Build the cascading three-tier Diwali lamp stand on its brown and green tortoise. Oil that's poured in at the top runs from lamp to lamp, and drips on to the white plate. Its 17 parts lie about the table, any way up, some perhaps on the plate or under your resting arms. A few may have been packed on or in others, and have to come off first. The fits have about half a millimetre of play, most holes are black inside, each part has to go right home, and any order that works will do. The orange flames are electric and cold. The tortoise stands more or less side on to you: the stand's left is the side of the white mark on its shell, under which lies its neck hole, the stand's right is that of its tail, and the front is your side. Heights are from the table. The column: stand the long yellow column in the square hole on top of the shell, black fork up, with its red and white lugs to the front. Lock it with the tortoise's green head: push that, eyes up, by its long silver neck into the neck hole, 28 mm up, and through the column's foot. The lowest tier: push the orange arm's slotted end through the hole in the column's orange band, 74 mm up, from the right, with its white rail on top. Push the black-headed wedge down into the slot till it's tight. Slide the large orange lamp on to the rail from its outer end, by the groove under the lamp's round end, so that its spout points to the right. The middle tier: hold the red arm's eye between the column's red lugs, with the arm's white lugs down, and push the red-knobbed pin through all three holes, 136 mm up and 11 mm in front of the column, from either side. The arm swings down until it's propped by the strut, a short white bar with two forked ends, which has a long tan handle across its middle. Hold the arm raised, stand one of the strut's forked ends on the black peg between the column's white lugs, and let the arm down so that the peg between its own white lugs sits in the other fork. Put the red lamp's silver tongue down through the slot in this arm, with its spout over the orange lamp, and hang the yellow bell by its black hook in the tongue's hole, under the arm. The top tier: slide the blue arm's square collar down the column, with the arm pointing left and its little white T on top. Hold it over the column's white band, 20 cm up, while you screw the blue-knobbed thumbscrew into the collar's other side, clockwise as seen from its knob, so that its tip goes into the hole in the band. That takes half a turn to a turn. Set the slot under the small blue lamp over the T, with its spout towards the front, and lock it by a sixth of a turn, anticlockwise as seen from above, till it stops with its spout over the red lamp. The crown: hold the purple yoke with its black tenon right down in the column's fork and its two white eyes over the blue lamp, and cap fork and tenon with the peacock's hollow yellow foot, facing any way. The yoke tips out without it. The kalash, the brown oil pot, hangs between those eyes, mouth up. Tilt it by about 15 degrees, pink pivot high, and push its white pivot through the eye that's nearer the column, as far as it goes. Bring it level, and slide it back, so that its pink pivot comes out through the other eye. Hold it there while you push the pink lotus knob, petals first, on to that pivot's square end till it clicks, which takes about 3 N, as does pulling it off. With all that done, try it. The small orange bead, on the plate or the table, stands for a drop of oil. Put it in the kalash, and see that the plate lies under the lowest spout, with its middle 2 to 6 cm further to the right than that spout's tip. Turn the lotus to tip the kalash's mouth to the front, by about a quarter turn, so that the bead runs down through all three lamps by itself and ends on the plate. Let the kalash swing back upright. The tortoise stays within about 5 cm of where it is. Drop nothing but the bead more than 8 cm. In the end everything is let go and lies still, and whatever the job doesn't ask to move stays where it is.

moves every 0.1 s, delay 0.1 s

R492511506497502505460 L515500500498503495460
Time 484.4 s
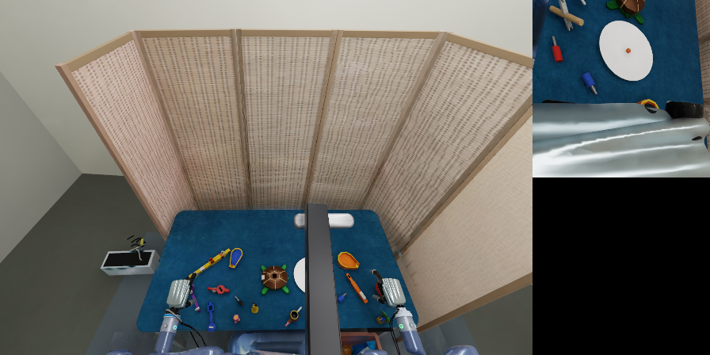C546 R618771341445574538493450586091e639708262 L419771337549580536502458591092e394705265

R484522513495503509460 L530500501495505489460
R483522513495503509469 L530501501495506490467
R482520512495503509487 L529503501496506490486
R479522513494504511494 L533506500495506488494
R479520512495503510500 L532506500495506489500
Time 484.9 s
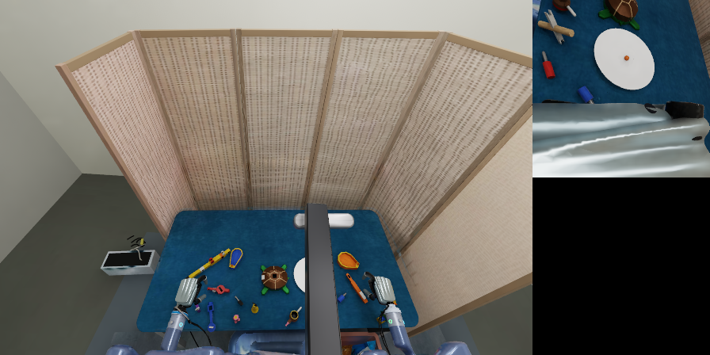C546 R611780347437569536504457590037e639715265 L431772338564572526503464593037e395705268

R480518511495503509500 L531507500495506490500
R477519511495503510500 L534509500495506489500
R477518510495503510500 L533509499495506489500
R477516509495503510500 L532509499495506489500
R475515509494504511500 L534510499495506489500
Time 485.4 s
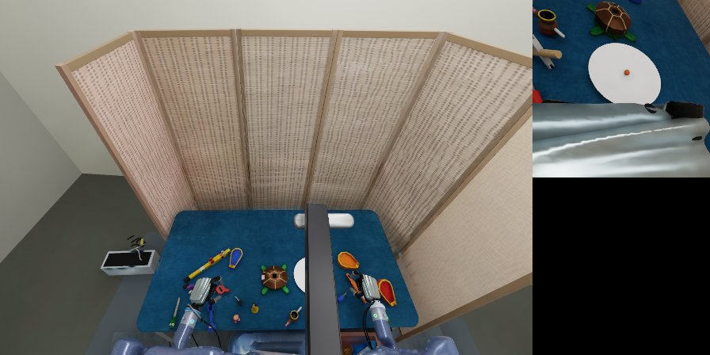C546 R600789352428561534516467593037e636725270 L447775338579560514506471595037e395711272

R475514508494503510500 L532511499496506490500
R475513507495503510500 L532512499495506490500
R475512507495503509500 L533513499495506489500
R475511506495503509500 L531512498496505490500
R485506504497502506500 L519508498497503494500
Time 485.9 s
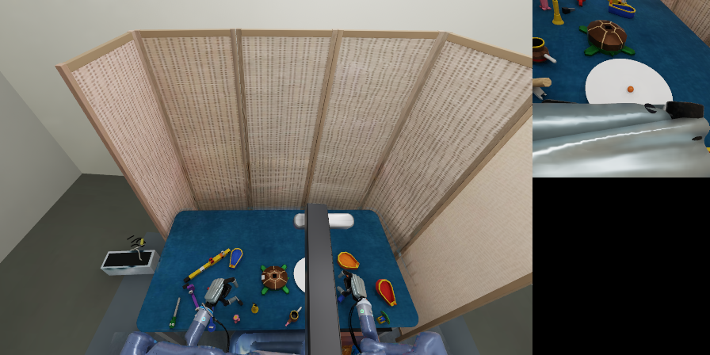C546 R588796355421551533526480594037e633733274 L463781338590544501510477597037e398719278

R494502501 L515507499498503495500
L514509500498503495500
L516509499498503495500
L513507498498503496500
L511505498498502497500
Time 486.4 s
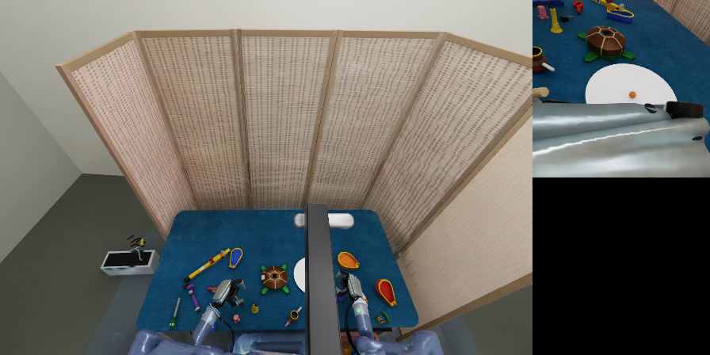C546 R585797356419549533528483594037e632735275 L470784337593536496512479597037e400726280

L509505499499502498500
L507504500
L506504500499501498500
L507504499
L507504499499502498500
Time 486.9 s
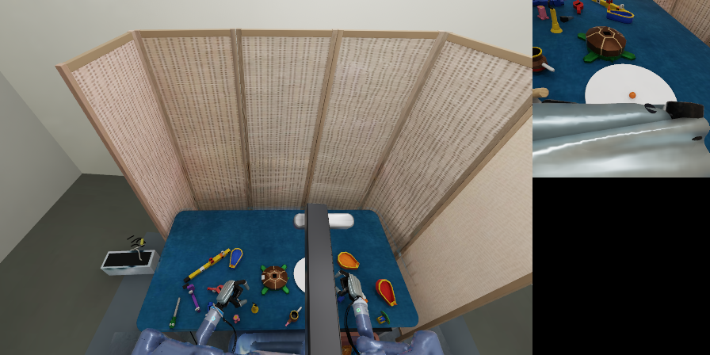C546 R585797356419549533528483594037e632735276 L474786337594532493513481597037e402729282

L505503500
L502502500
hold
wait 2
L491507509498496504506
L482514519496493508506
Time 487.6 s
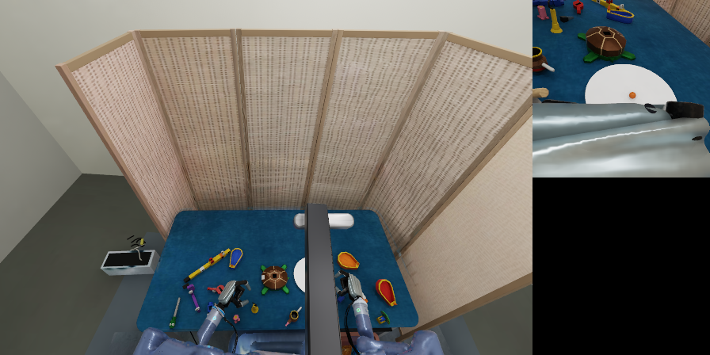C546 R585797356419549533528483594037e632735276 L475788338595531492514482597037e403730282

L479514522496492508500
L479513522496492508500
L478514523496491509500
L479513522496491508500
L478512521496491508500
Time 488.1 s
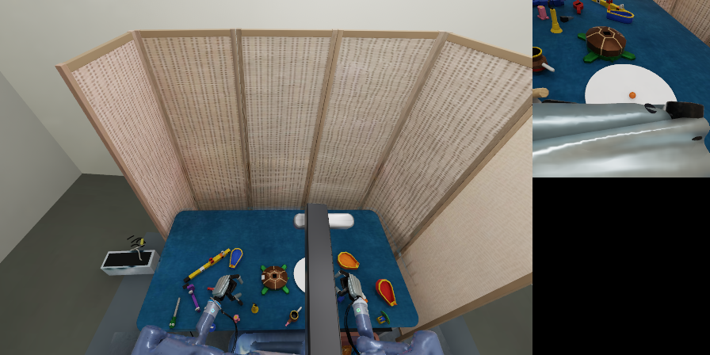C546 R585797356419549533528483594037e632735276 L464796348589546503502490599037e402728284

L476512521496491509500
L478511520496492508500
L478510519496492508500
L475511521496491509500
L478509519496491507500
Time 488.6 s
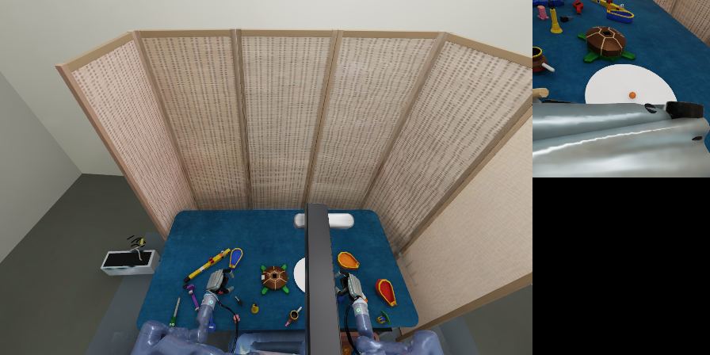C546 R585797356419549533528483594037e632735276 L454802357580559510490496599037e403726287

L477508518496491508500
L475509519496491509500
L479507517497492507500
L477506517496491508500
L473507518495490510500
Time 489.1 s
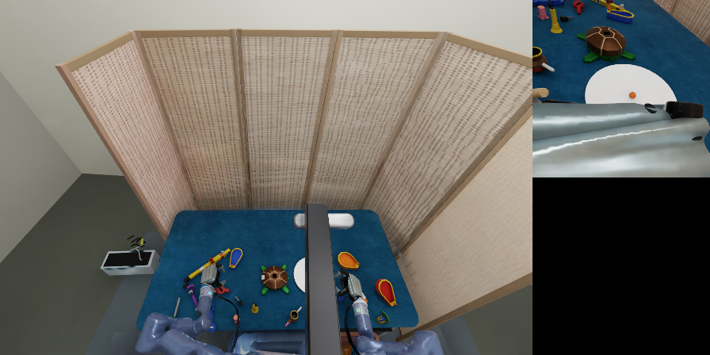C546 R585797356419549533528482594037e632735276 L441807366567572517474501597037e405725293

L478504516497492507500
L478504515497492507500
L473505516496490510500
L478502514497491508500
L479502513497491508500
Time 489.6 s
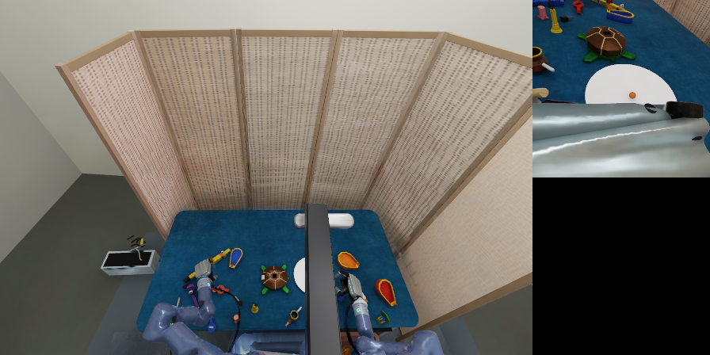C546 R585797356419549533528482594037e632735276 L428810374551584521460502591037e409724300

L474503514496491510500
L480501512497492507500
L484500509497493506500
L484500508497493506500
L483499508498493506500
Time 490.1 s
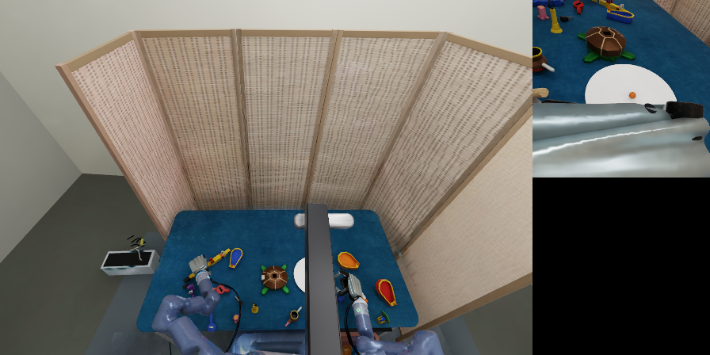C546 R585797356419549533528482594037e632735276 L418811379536591521448501585037e414725306

L487500506498495505500
L493500504498497503500
L495502504499497502500
L495504504499497502500
L496505503499498502500
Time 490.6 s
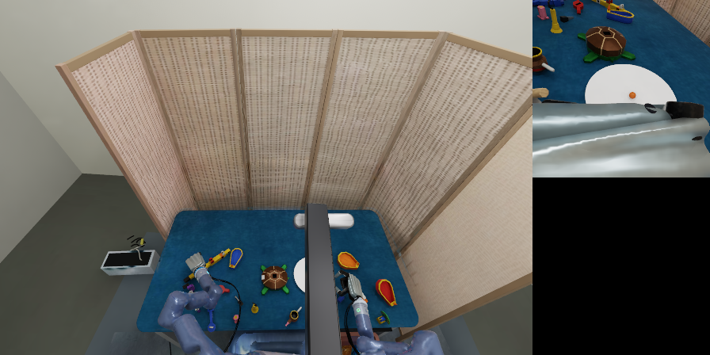C546 R585797356419549533528482594037e632735276 L412811382528594520442500581037e417725309

L496504503499498502500
L496504503499498502500
L497504503499498502500
L498503502
L500502501
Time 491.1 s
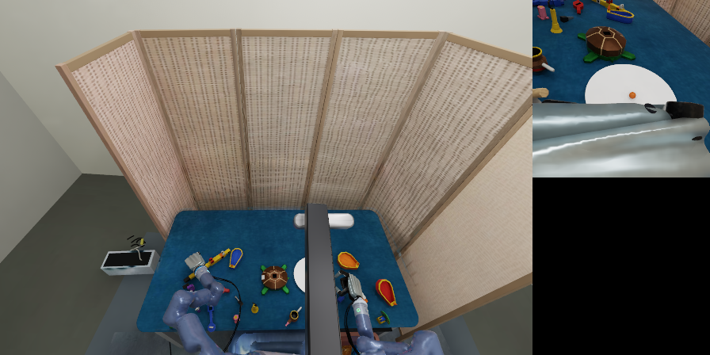C546 R585797356419549533528482594037e632735276 L410813383523595520439499579037e421728311

hold
hold
hold
L502507501
L504514502
L507518502
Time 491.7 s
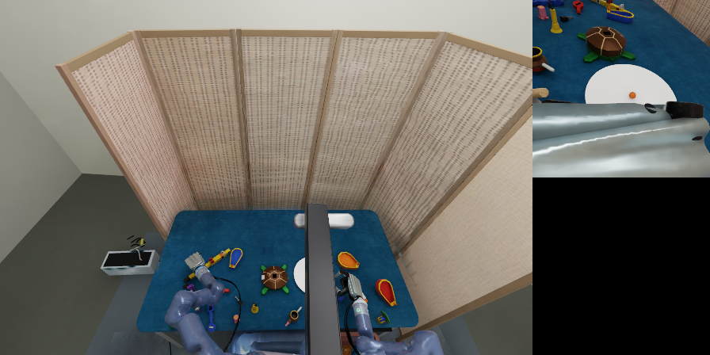C546 R585797356419549533528482594037e632735276 L410815384523595520438499579037e422729311

L506517502
L505514501
L504511501
L502508502500500500485
L499505502500500500485
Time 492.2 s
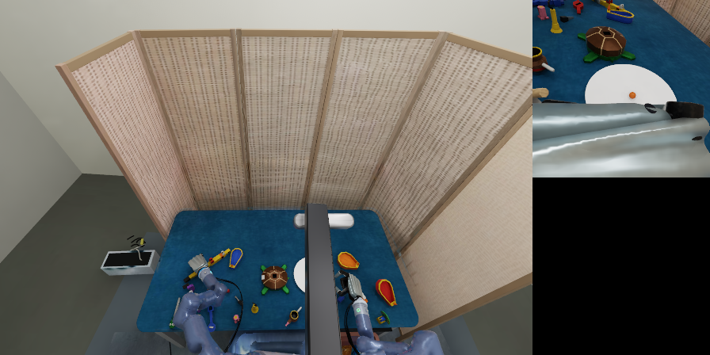C546 R585797356419549533528482594037e632735276 L412822385523595519438499579036e427735311

L499503502500500500486
L499503501500500500494
L500502501
hold
L500500500500500500482
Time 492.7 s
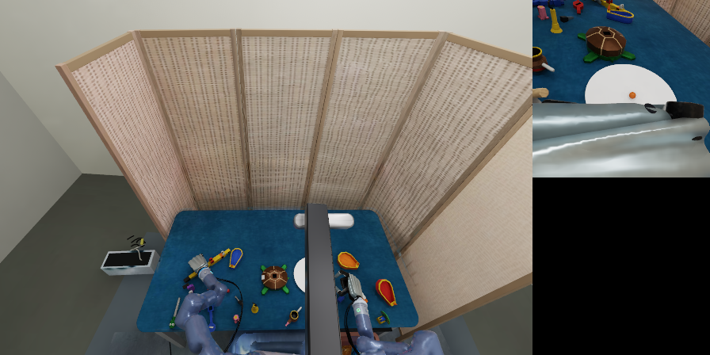C546 R585797356419549533528482594037e632735276 L411823386523595519438499579020e428736311

L500500500500500500482
L500500500500500500487
L500500500500500500487
L500500500500500500487
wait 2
L500495500
L500490500
L498481501
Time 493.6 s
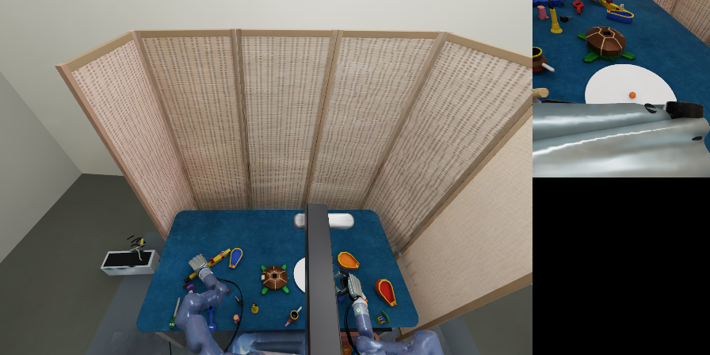C546 R585797356419549533528482594037e632735276 L412823385524595519438500579017e428736311

L497475501
L496482501
L497492501
L499499500
hold
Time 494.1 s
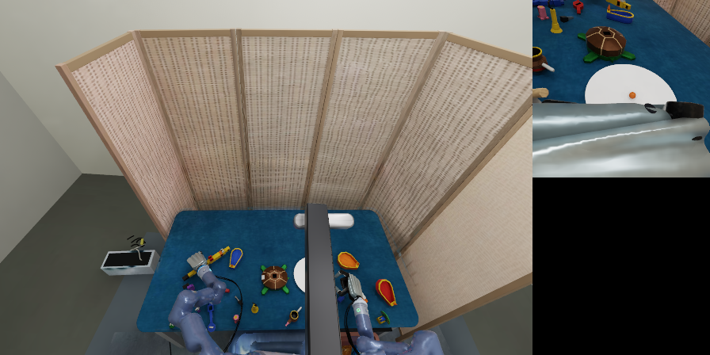C546 R585797356419549533528482594037e632735276 L411816386523595519438499579017e423730312

hold
L499479501
L499460500
L496467503
L496487502
hold
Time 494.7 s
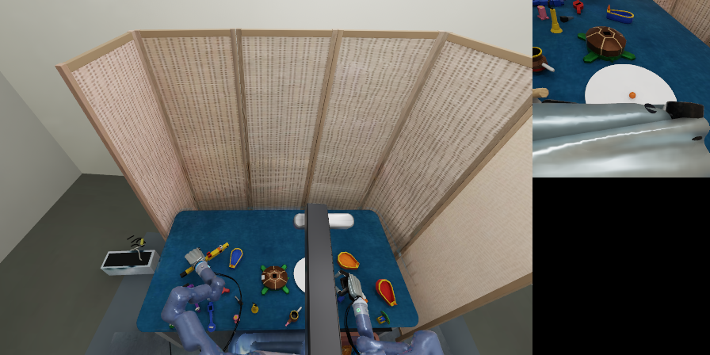C546 R585797356419549533528482594037e632735276 L411806386523595520438499579017e420723312

hold
hold
L502499501500501501490e500499500
L505497504500504502490e500499500
L510493508500508504490e499498500
L516490512500513506490e499497500
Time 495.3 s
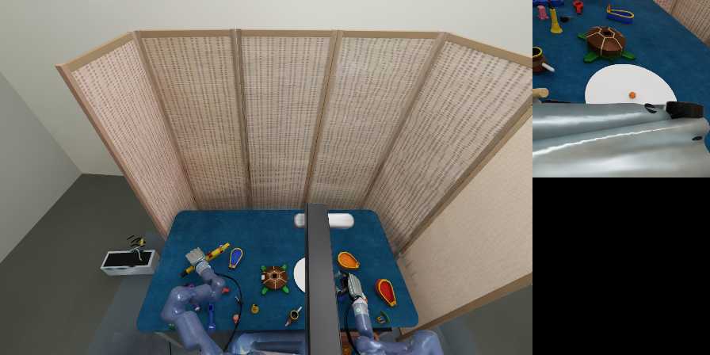C546 R585797356419549533528482594037e632735276 L412805386522596518441498581017e420723312

L520486516501516507490e498496500
L525483518502519509490e498496500
L531480518503522511490e498496500
L536478517503525513490e498495500
L540475516504526515490e497495500
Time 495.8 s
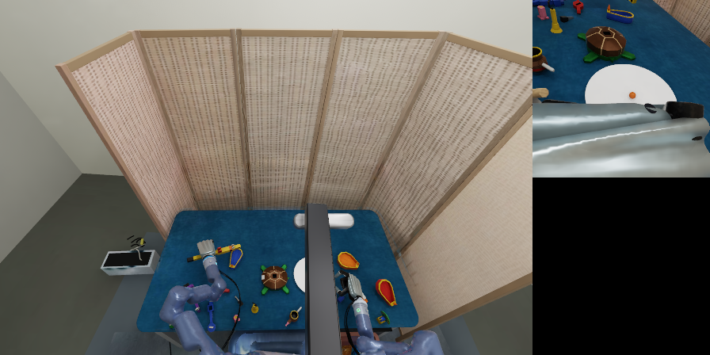C546 R585797356419549533528482594037e632735276 L425798394511598514471489595017e419721312

L544473514505527517490e497495500
L549471511507529518490e497495500
L552469507508530519490e497494499
L554468502510530521490e497494499
L556468498512529520490e497494499
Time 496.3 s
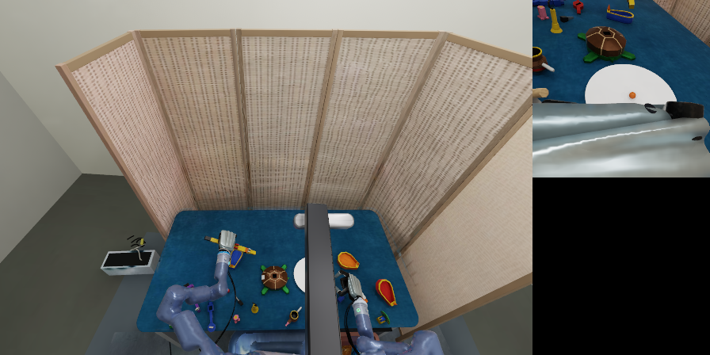C546 R585797356419549533528482594037e632735276 L446785400490597523521480596017e417718312

L556467492513529520490e497494499
L556467487515528521490e497493499
L554467482517527520490e497494499
L552469478517526519490e497494499
L550470474518524519490e497494499
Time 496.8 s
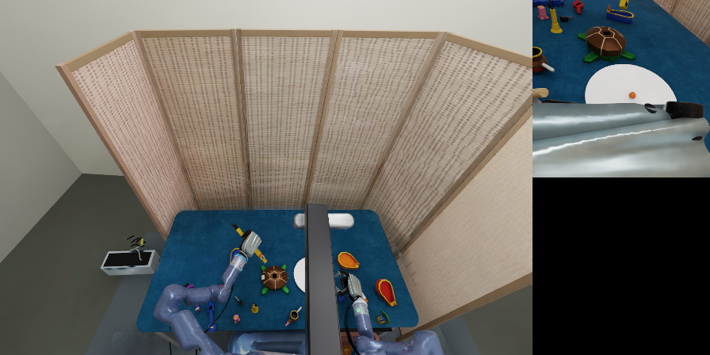C546 R585797356419549533528482594037e632735276 L477767394475577558575478562017e416715312

L546472472519522517490e498494499
L542474469518521515490e498494499
L537476469518519514490e497494499
L533478469517517512490e498495499
L528481472516515510490e498496499
